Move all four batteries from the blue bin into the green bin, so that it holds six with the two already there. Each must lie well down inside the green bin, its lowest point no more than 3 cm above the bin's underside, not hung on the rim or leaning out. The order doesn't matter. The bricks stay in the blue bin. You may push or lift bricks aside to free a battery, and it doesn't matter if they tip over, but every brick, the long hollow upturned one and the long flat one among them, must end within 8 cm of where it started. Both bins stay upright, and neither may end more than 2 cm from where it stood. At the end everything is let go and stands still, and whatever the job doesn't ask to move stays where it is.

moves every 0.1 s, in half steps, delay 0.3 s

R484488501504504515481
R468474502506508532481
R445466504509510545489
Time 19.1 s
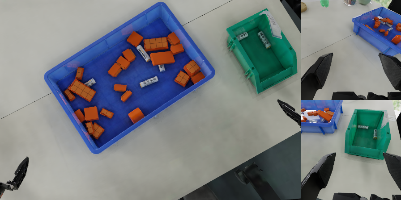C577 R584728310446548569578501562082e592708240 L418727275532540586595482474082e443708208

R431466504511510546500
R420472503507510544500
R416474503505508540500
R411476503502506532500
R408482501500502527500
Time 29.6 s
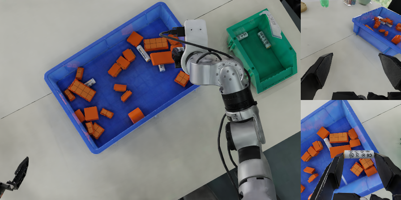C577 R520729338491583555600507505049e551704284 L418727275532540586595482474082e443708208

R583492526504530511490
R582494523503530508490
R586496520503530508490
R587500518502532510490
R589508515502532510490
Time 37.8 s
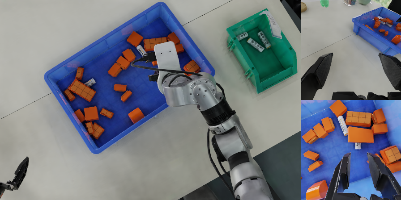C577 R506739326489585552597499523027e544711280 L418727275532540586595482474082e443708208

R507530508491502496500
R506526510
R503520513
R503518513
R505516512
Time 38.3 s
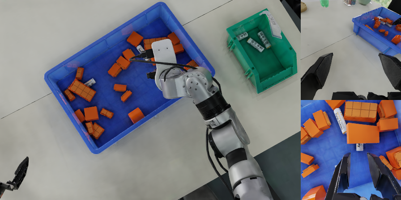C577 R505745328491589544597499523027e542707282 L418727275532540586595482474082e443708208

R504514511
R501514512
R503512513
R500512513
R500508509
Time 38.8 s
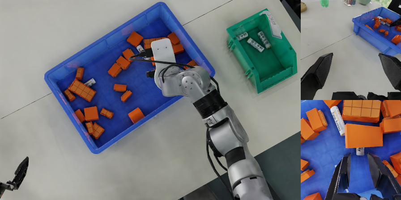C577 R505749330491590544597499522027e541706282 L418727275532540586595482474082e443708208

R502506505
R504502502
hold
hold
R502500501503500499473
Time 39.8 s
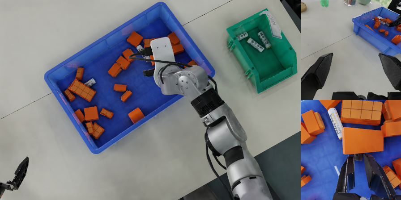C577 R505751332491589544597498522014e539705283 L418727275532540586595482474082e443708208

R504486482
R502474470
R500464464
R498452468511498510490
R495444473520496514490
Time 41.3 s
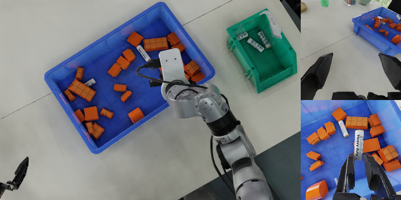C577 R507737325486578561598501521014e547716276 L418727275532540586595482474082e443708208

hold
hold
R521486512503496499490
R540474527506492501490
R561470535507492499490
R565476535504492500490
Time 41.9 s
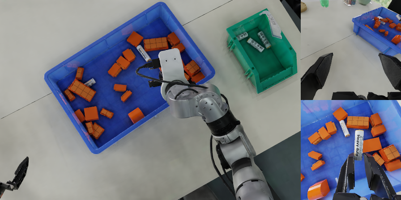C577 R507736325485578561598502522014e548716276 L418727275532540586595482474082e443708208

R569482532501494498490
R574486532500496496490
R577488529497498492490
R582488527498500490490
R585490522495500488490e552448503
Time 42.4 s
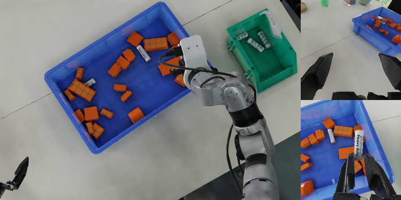C577 R520731332482576562596501527014e557710279 L418727275532540586595482474082e443708208

R587490518493502488490e551444501
R588494512491504487490
R580498506487502489490
R588496503488504488490
R596496500490506484490
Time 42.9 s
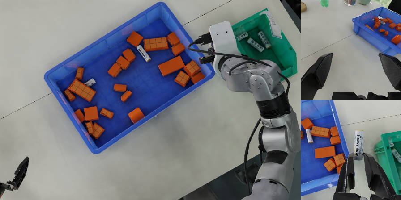C577 R537727337487579560596494528014e568700281 L418727275532540586595482474082e443708208

R597504494488508483490
R596506491486508482490
R595514489485510481490e518462491
R599520484482512478490
R594536482480512477490
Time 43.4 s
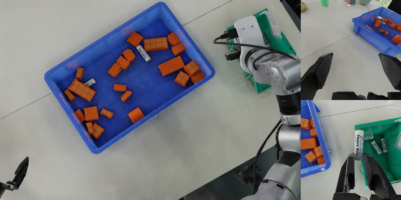C577 R554726337494584554596489528014e573691279 L418727275532540586595482474082e443708208

R588544479478514476490
R568532484485512481490
R556530490486512482490
R547536490486510484490
R547540490485512481490
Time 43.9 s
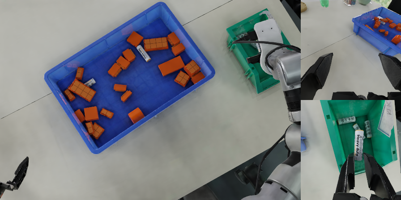C577 R569731334508590542595481525013e575687279 L418727275532540586595482474082e443708208

R545528491490510484490
R537524494495508488490
R531520495497506492490
R527522495497504492490
R527520495497504492490
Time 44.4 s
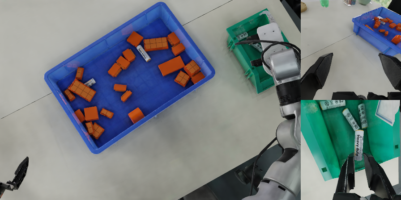C577 R574738333517593533594475523013e571688281 L418727275532540586595482474082e443708208

R524518496498504495490
R525518495498506495490
R525518495498504495490
R525514495499504493490
R523506498499504493514
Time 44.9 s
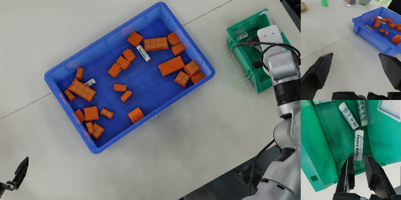C577 R575742333518593532594474522013e570690282 L418727275532540586595482474082e443708208

R521504497499504493509
R520502496498504495507
R520500496498504495500
R521500495498504495500
R521500495501504494500
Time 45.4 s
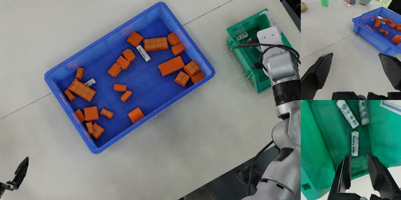C577 R576744333518593531594474522023e570691282 L418727275532540586595482474082e443708208

R515500496
R507498499
hold
hold
hold
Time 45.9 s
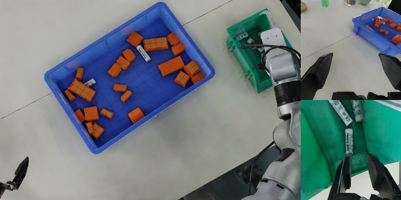C577 R579745332522592531593471520023e570691281 L418727275532540586595482474082e443708208

R496472500
R492442503
R477426511505490507500
R468434511510480512500
R454446515515474514500
R433454523518472518500
R414470525519472520500
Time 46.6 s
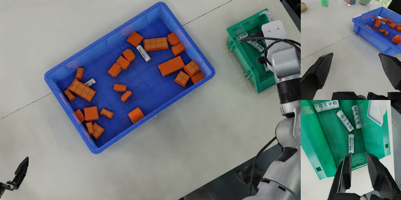C577 R576735334517592534594474521023e571686281 L418727275532540586595482474082e443708208

R412478525517474520500
R410486525518478518500
R411490523516480517500
R404498517514482516500
R406502514513482515500
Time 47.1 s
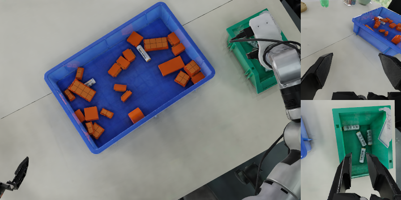C577 R563727338500589546592481536023e573685280 L418727275532540586595482474082e443708208

R407504508513484515500
R411502505513486515500
R406502500513486515500
R405502498513484515500
R407502494513486515500
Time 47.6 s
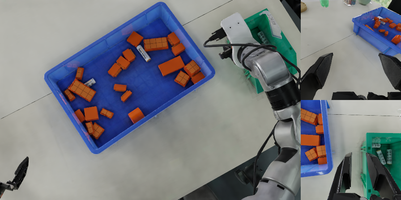C577 R545729340485584553588487545023e570689282 L418727275532540586595482474082e443708208

R408502492513486513500
R408502488512488512500
R409502486510490512500
R413504482507492512500
R416506481506494510500
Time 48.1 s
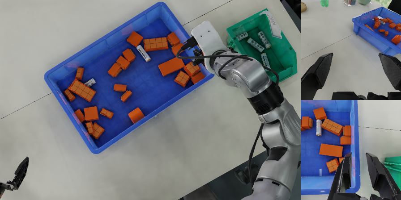C577 R527732338474578557584490553023e566696283 L418727275532540586595482474082e443708208

R444500488505496509500
R448502488504498506500
R453502490504498506500
R447506485502498505500
R462502490
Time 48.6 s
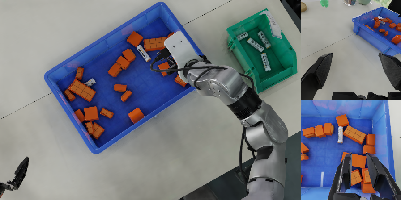C577 R512735335468575558582492556023e559701283 L418727275532540586595482474082e443708208

R470504494
R472504497
R472504497
R476504499
R481502502
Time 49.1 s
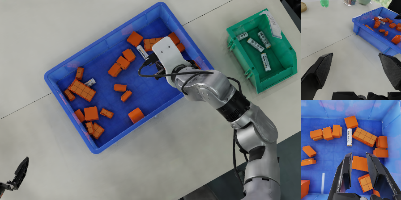C577 R505738333466574558582493557023e555704283 L418727275532540586595482474082e443708208

R479502501
R479502501
R481498502
R486494502
R488492501
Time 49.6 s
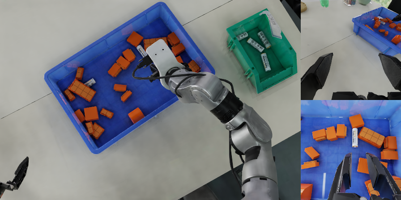C577 R502740332466574557582494557023e552705283 L418727275532540586595482474082e443708208

R488492501
R488492501
R489492499
R493492501
R494494499
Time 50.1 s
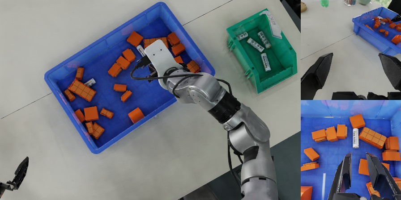C577 R501741332466574558582493556023e551705283 L418727275532540586595482474082e443708208

R496494500
R497496501
hold
hold
hold
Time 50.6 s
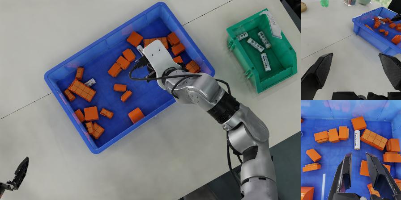C577 R500740332465573558582493557023e551705283 L418727275532540586595482474082e443708208

hold
R497518505
R495534511
R497534510
R498532513
R495528515
R495528515
R499526515
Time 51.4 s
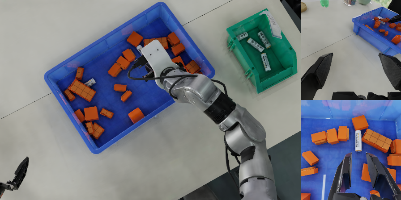C577 R498744334465573559582494557023e549706283 L418727275532540586595482474082e443708208

R502518510
R501516507
R498514508
R496516509
R499518511
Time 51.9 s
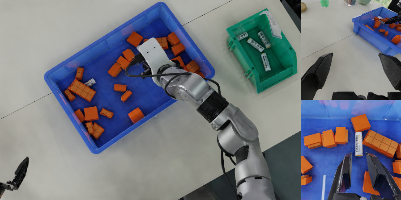C577 R497748336465573559582494557023e545706283 L418727275532540586595482474082e443708208

R503516508
R504512504
R504506502
R503504499
R503504499
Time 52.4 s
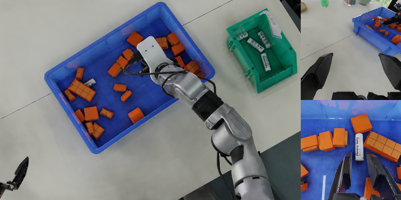C577 R496750338465573559582495556023e542705283 L418727275532540586595482474082e443708208

R501504498
R501504498
hold
hold
hold
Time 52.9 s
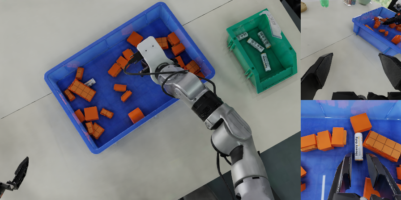C577 R496750338465573559582494557023e542705283 L418727275532540586595482474082e443708208

R500500500499502502478
R500500500499502502478
R500500500499500502487
R500500500499500502488
R500500500500500500488
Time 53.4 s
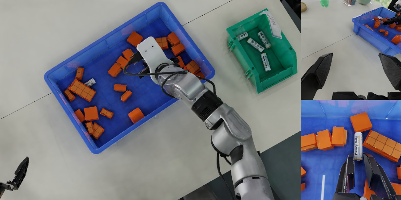C577 R496751338465573559582494557014e542705283 L418727275532540586595482474082e443708208

R504480496
R506460492
R504440487
R503432481
R500452487
R495474491
R495490497
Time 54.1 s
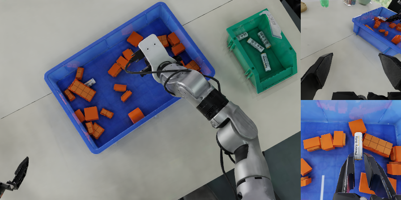C577 R498744338466573559583492556013e545704284 L418727275532540586595482474082e443708208

R495492497
R496494498
R496494500
R497496501
hold
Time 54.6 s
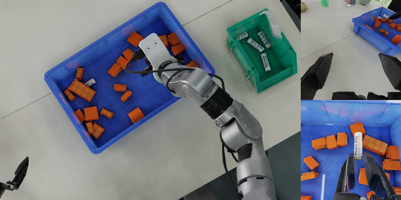C577 R498740336466573559582493557013e547703284 L418727275532540586595482474082e443708208

hold
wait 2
R522482504
R544464506499498502490
R562456506501494503490
R564466501499492502490
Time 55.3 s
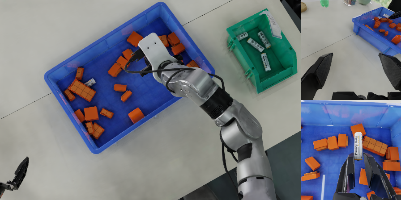C577 R498739336466573559582493557013e548702284 L418727275532540586595482474082e443708208

R569476501498490499490
R569480501496490498490
R575484501497492496490
R579488499496492494490
R583490499495492491490 L513498520503484495462
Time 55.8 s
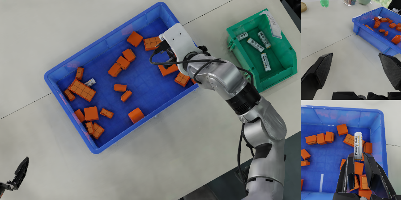C577 R512731339463572559580493559013e559698284 L418727275532540586595482474082e443708208

R583490499495492491490 L524496541507470490462
R583494499494492490490 L539490557510462485475
R585492500495492491490 L541484562509458487494
R586494498494494490490 L541486561503456486500
R589490500496494489490 L545490558498456486500
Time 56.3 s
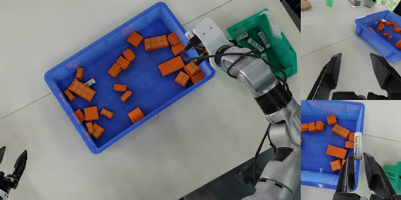C577 R529726339462575554576493564013e569691282 L421728279523538590596478484047e446712208

R591494496495494488490 L548494557493458488500
R591494496496494489490 L550496556491460491500
R595500493495496488490 L553500555486462493500
R596506491495494488490 L555502552482462496500
R595524489492494485490 L556506550476464499500
